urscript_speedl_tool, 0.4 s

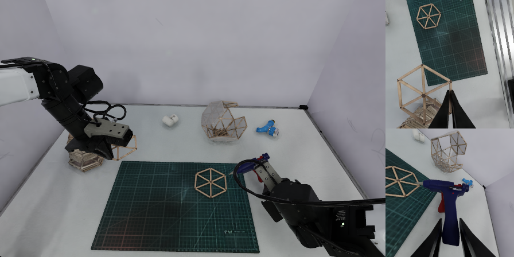R 230 486 329, -3 44 89, 80 -53 29, 30. L -216 411 360, 37 93 -4, -24 6 -97, 4. Camera 589, 1 65 76, 100 -2 0

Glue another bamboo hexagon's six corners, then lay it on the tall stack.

speedl(in_tool([0.000, 0.000, 0.000, 0.00, 0.00, 0.00]), a=5) # right
rq_move(255) # right
speedl(in_tool([-0.007, -0.004, -0.011, 0.01, -0.01, -0.02]), a=5) # left
rq_move(255) # left
